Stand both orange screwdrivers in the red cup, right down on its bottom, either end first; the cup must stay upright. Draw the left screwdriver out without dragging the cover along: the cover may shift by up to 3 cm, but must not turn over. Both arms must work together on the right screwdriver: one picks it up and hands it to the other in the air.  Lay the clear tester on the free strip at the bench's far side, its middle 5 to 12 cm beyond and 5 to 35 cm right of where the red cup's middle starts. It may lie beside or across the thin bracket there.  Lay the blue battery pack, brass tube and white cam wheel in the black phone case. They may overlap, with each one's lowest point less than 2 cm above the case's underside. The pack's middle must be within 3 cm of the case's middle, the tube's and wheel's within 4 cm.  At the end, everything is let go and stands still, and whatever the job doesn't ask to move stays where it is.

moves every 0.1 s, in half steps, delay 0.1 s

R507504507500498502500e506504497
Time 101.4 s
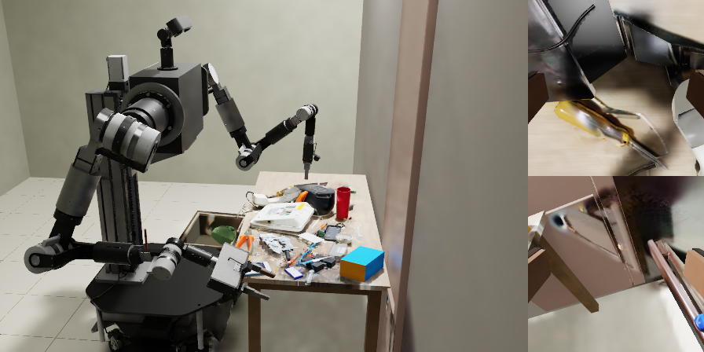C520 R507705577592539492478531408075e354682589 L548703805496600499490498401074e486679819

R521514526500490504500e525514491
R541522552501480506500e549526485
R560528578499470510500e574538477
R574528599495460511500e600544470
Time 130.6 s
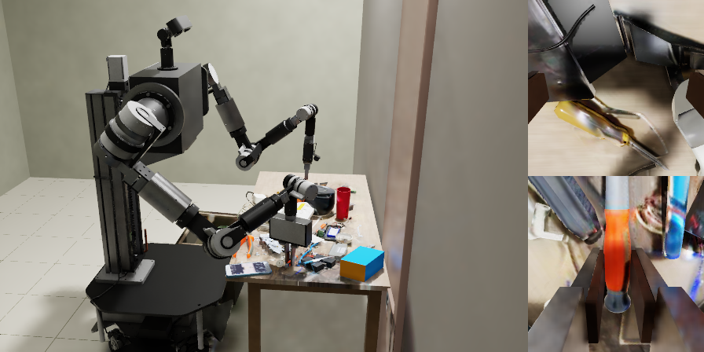C520 R523727649500600500587500450013e467679593 L548703805496600499490498401074e486679819

R500500500500500500506
R500494500 L500488500500500500495
R500488500 L500476500500500500495
R500484500 L502472500500500500492
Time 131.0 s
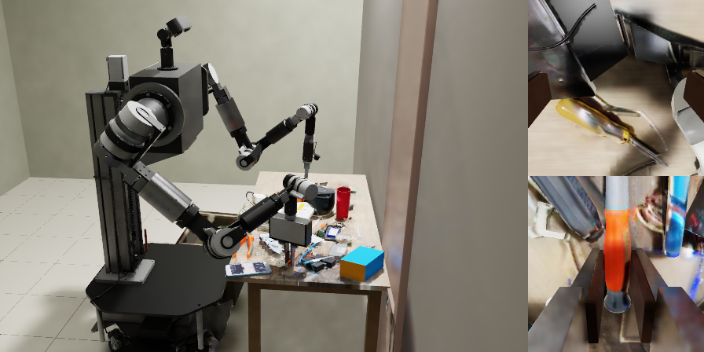C520 R523726649500600500587500451013e467678593 L548701805496600499490498401071e487679819

R502484500 L502472500500500500492
R502488500 L502478500500500500495
R500488500 L500478498500500500492
R500486502 L500474498500500498492e512492483
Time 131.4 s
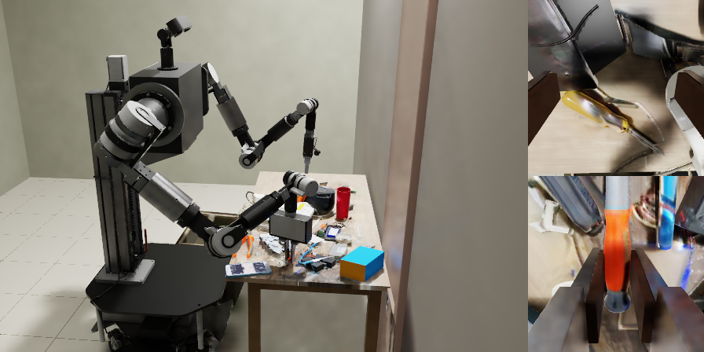C520 R523724649500600500587500451013e468678593 L548696805495600499490499401059e490676818

R500486502 L502472500500500498492e512490483
R500486500 L502472500500500500494
R502488500 L502478500
R502488500 L500478498498500500492
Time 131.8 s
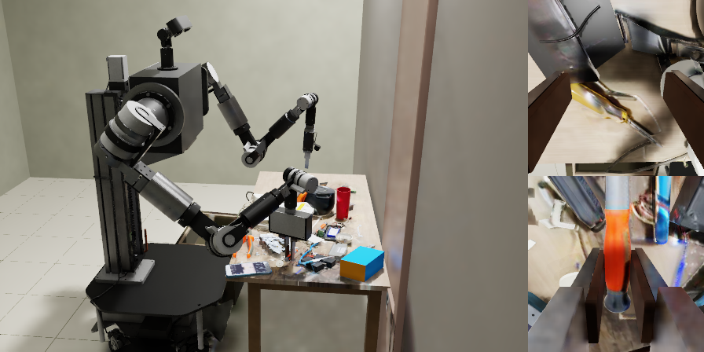C520 R523721649500600500587500451013e469677593 L548690805496600499490499401049e493674816

R500486500 L500474500498500500495
R500484502 L502472500500500500492
R500484502 L502472500500500500493
R500488500 L500478500
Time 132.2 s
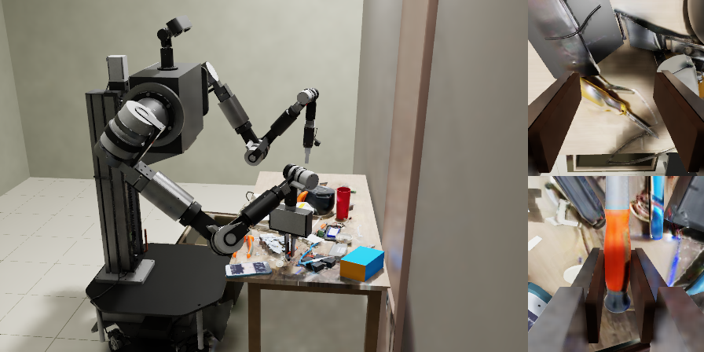C520 R523718649500600500587500451013e470676593 L548685805495600499490498401038e496672815

R502494500 L500490498
hold
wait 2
R503498514506498497500e498502502
R517492547520494494500e493504507
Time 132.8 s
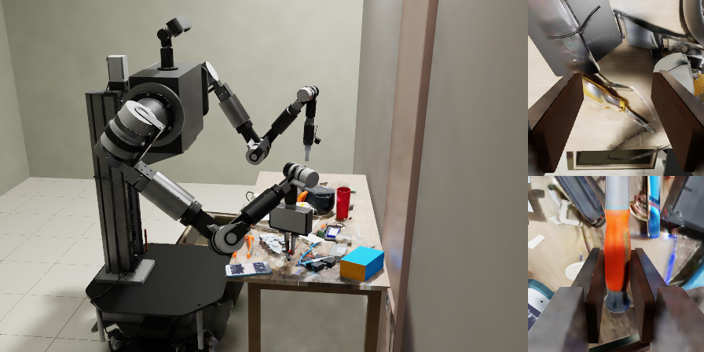C520 R524717649501600501587500451013e470676594 L548683805495600498490498401036e497671814

R533482585537488488500e487508515
R544462614550486481500e482512518
R553440625558490476500e478514520
R560420621560494472500e476514522
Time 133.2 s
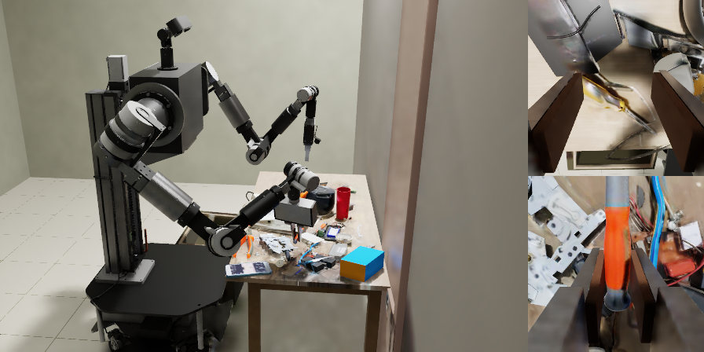C520 R532710670511594532591503459013e468678596 L548683805495600498490498401036e497671814

R560406603558498472500e476514522
R556404577552500475500e480512520
R545420550538504480500e483508516
R527452525521504488500e491506509
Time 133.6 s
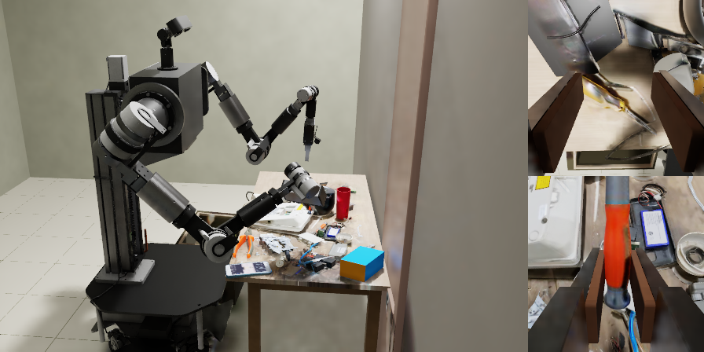C520 R545690690528570566592501461013e463680600 L548683805495600498490498401036e497671814

R509484507508500495500e496502502
hold
hold
hold
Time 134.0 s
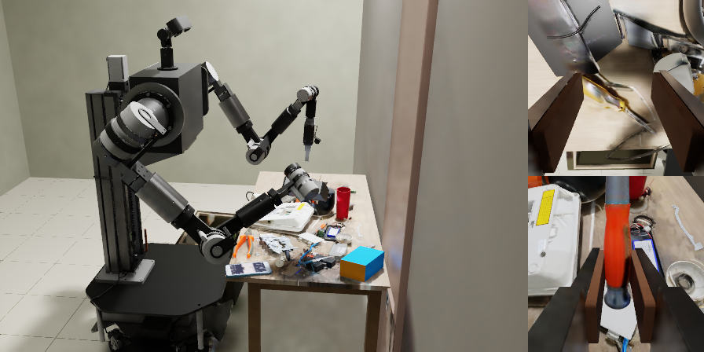C520 R547686692531564570592500460013e462681601 L548683805495600498490498401036e497671814

hold
L509500487498502498500e504498498
L529500445490506497500e513490487
L547498391480512498500e523478474
L555490342472518499500e533468465
L549480304464520500500e538460458
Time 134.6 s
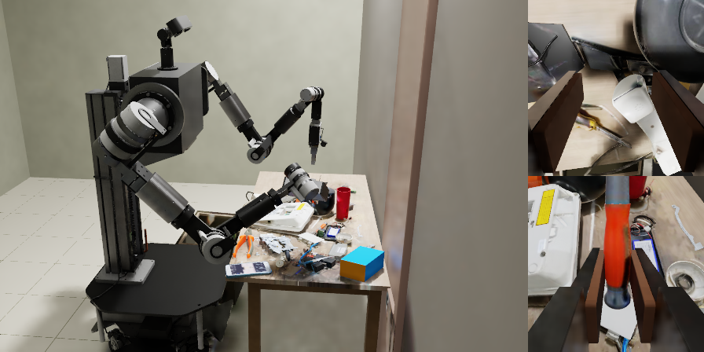C520 R547686692531564570592500460013e462681601 L555682787497599487483487402036e501667810

L532470280458518506500e539454452
L509458272459516512500e539450450
L488448282459512516500e535448450
L473444306464508520500e530452455
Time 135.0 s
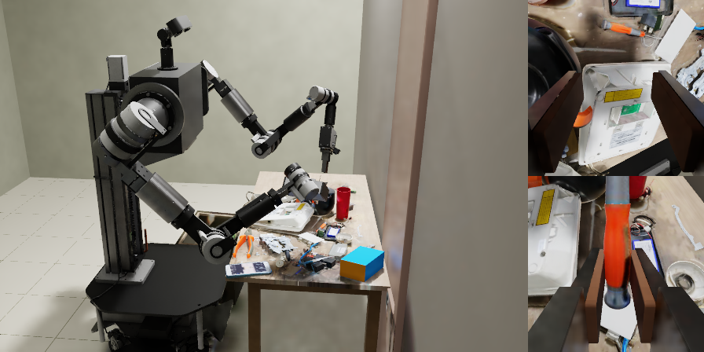C520 R547686692531564570592500460013e462681601 L560675739488590458473456414036e508658800

L468446338472504521500e524456461
L472454382480502518500e519464470
L481472434487502511500e510478483
L494490479e503494494
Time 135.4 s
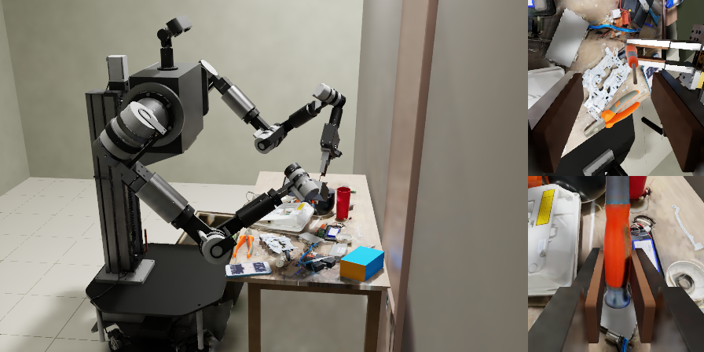C520 R547686692531564570592500460013e462681601 L555665709475577442479437425036e513649793

L498498496
hold
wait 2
L497510494500500500495
L495520486500500500495
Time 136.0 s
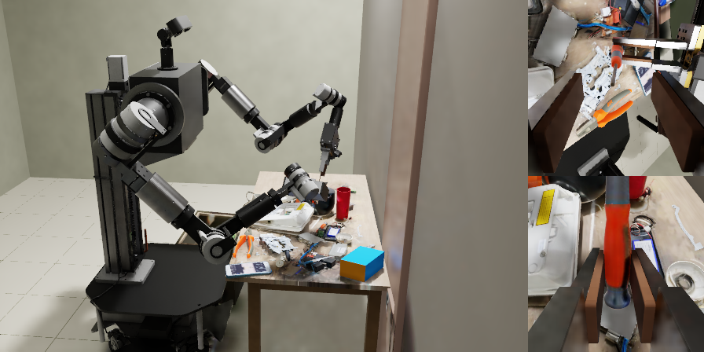C520 R547686692531564570592500460013e462681601 L554664707474576441479436426035e513649792

L492522483
L492518485e503502514
L493518487500500500495e506500520
L493520491502500500495
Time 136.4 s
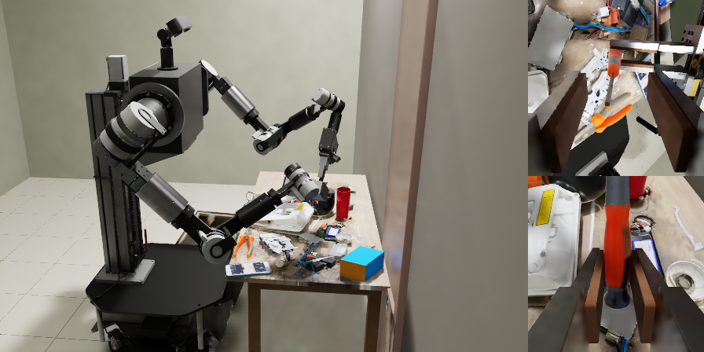C520 R547686692531564570592500460013e462681601 L552668703474576441479436426030e513650792

L493518489502500500493
L495516488500500500495
L495514490e503500512
L495508494500500500489e505496514
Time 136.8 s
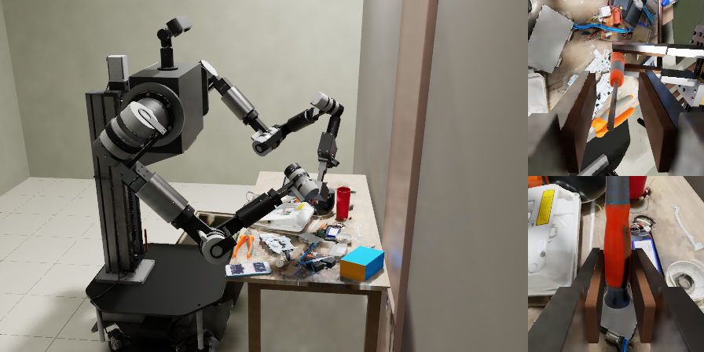C520 R547686692531564570592500460013e462681601 L551672701474576441479436426022e512651793

L500504502502500500495
L500500500500500500492
L500500500500500500495
L500500500500500500495
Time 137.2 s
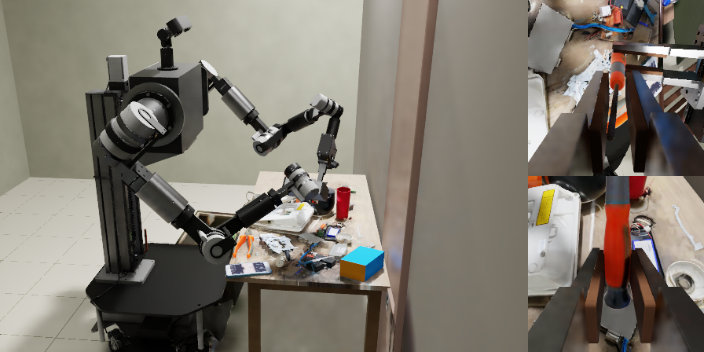C520 R547686692531564570592500460013e462681601 L551673700474577441479436426008e513651794

L500500500500500500495
hold
hold
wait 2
R500500500500500500523
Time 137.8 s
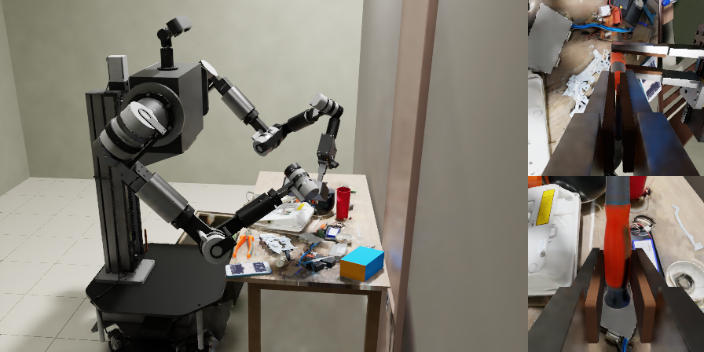C520 R547686692531564570592500460013e462681601 L551673700474577441479436426002e513651794

R500500500500500500523
R500500500500500500509
hold
hold
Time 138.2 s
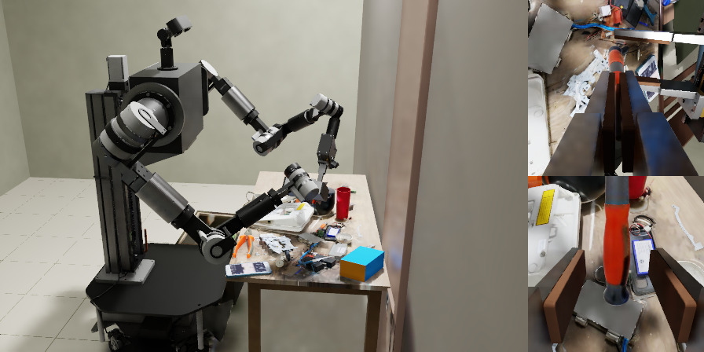C520 R547686692531564570592500460035e462681601 L551673700474577441479436426002e513651794

hold
R498494496 L502488504
R497486492 L503478510
R497484492 L505476510
R497484494 L505476510
R497484492 L505476512e516480521
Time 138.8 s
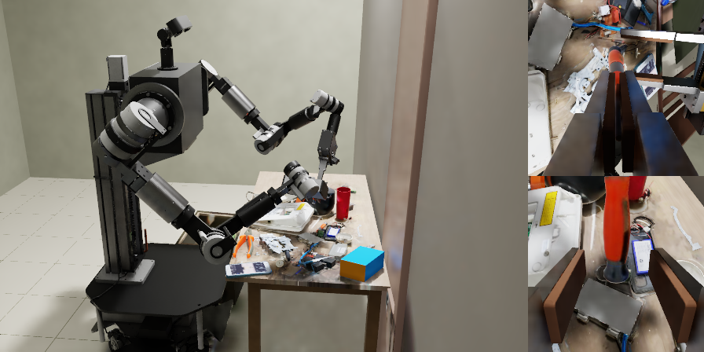C520 R547684690531564570592500460035e463681601 L551669702474577441479436426002e514649795

R497484492 L505478510e516480522
R500492496 L503488508
L500496502
hold
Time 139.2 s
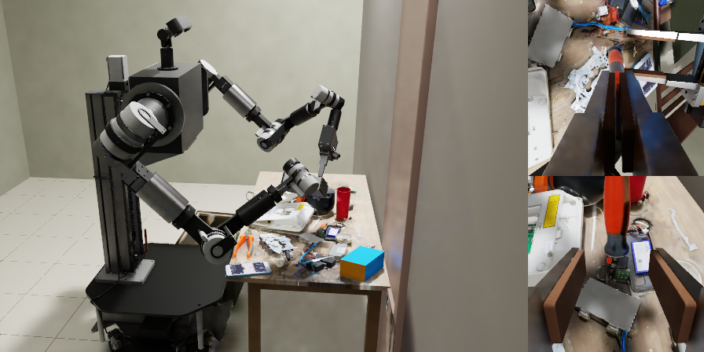C520 R546681689531564570592500460035e463680599 L552665704474577441479436426002e516646798

hold
R492516483496498500500e498502480
R466558437484488500500e489510427
R430606384472478501500e473514368
R400634345466472505500e455508330
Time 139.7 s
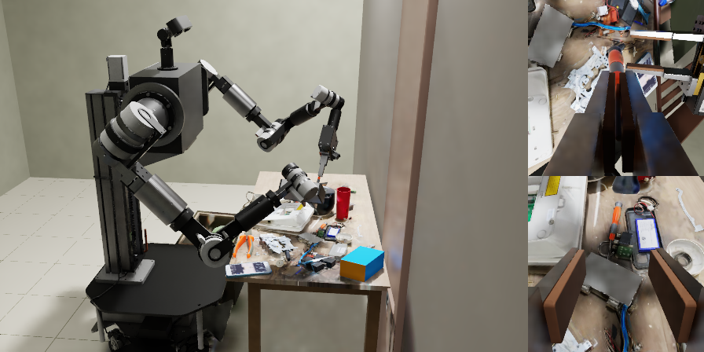C520 R541690680526570567594497466035e461681589 L552665704474577441479436426002e516646798

R379638331467472511500e442498325
R380616347471476513500e441488351
R417572398481484510500e458486406
R470524463494494505500e485494467
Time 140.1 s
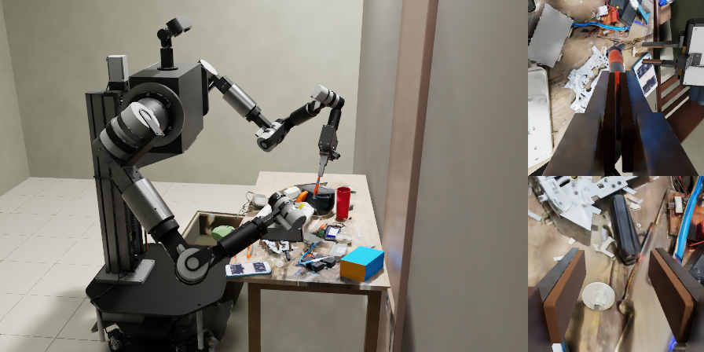C520 R517715649509584554599499486035e452681558 L552665704474577441479436426002e516646798

R493506493
hold
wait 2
L516510522509500493500e507490505
L558532581536498478500e522466520
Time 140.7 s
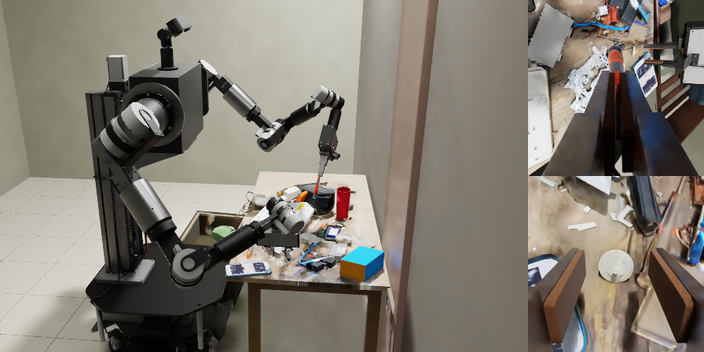C520 R515717646507585553599500487035e450680555 L553666705475578442479438425002e517645799

L603538648562496462500e536440535
L626514690576494456500e538426540
L614482680566490461500e532430535
L577474625546492473500e521452526
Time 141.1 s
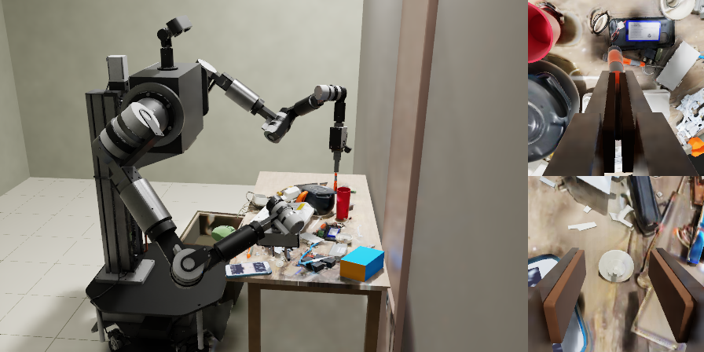C520 R515717646507585553599500488035e450680555 L574671737501599484471485405002e523635805

L529486549517498490500e509480509
L505496508
hold
hold
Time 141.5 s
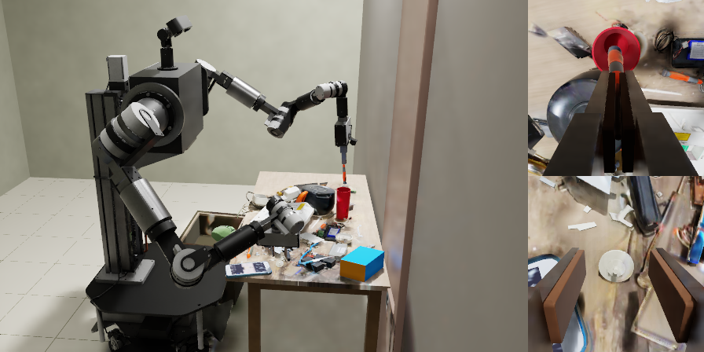C520 R515717646507585553599500488035e450680555 L581668748509600497473500404002e525630807

hold
L504512500500500504500
L506524497499500508500
L505526493499500508500
L505526493499500508500
L506520495499500506500
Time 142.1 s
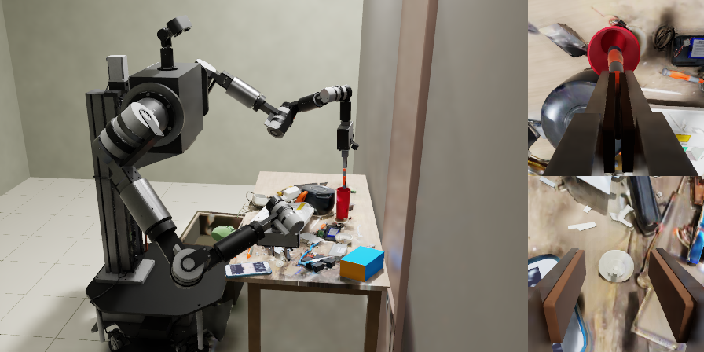C520 R515717646507585553599500488035e450680555 L582673747503600497473498404002e525630806

L502520498
L500526500e491520491
L500528500e491524491
L500528498
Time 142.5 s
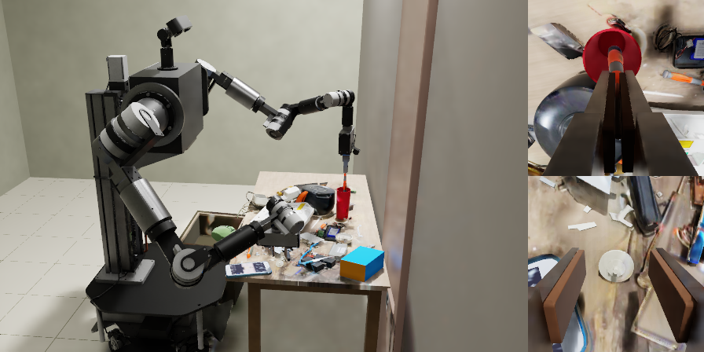C520 R515717646507585553599500488035e450680555 L582678747502600496473497404002e524632804

L500528498
L500528498
L500528500
L500522500
